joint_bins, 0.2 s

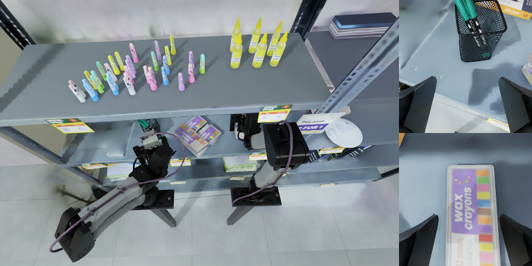R joints 3 91 22 43 1 1, 373 -212 49, 90 4 -44, 4 -100 -1, 86. L joints -42 27 6 -11 -59 -29, 216 222 95, 89 35 -28, 37 -93 0, 86. Camera -199 15 880, 52 -1 -85, -3 -100 -1

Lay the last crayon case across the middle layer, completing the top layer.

128 130 128 129 128 128 255 128 128 128 128 128 128 255
